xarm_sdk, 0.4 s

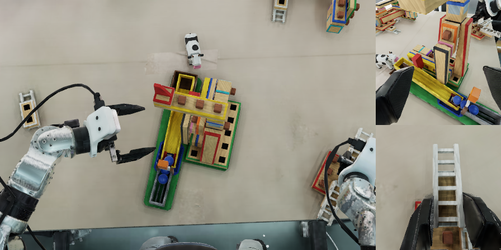R 274 -361 55, 63 -35 -70, -51 -86 -3, 31. L 306 81 193, 25 -92 -31, -96 -26 0, 78. Camera 78 5 928, 31 -1 -95, -2 -100 0
right.set_servo_cartesian([273.9, -360.6, 55.4, -177.9, -45.9, -32.0])
right.set_gripper_position(323)
left.set_servo_cartesian([305.7, 80.8, 193.3, 179.7, -72.2, -74.4])
left.set_gripper_position(806)

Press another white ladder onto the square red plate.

right.set_servo_cartesian([271.5, -363.2, 56.0, -178.5, -46.0, -31.9])
right.set_gripper_position(0)
left.set_servo_cartesian([305.6, 80.8, 193.1, 179.5, -72.1, -74.3])
left.set_gripper_position(807)
